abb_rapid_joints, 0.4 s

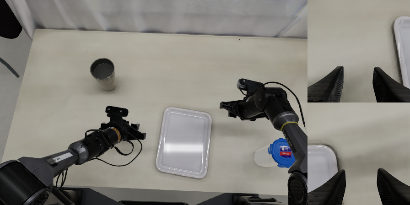R joints 2 93 -58 4 54 10, 306 -271 117, 9 7 -99, -17 -98 -9, 38. L joints -35 92 -29 19 -4 -44, 263 104 73, 45 -34 -83, -26 -94 24, 36. Camera 52 18 912, 34 1 -94, 3 -100 0
T_ROB_R: MoveAbsJ [1.8,92.8,-58.1,3.7,53.5,10.4], vmax, fine, tool0;
T_ROB_R: g_MoveTo 37.7;
T_ROB_L: MoveAbsJ [-35.1,92.1,-29.0,19.2,-4.1,-44.5], vmax, fine, tool0;
T_ROB_L: g_MoveTo 36.4;

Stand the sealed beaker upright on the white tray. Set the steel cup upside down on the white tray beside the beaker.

T_ROB_R: MoveAbsJ [-9.1,84.9,-60.3,2.3,59.2,0.1], vmax, fine, tool0;
T_ROB_R: g_MoveTo 99.4;
T_ROB_L: MoveAbsJ [-23.4,92.7,-21.9,10.4,-25.1,-24.0], vmax, fine, tool0;
T_ROB_L: g_MoveTo 99.3;
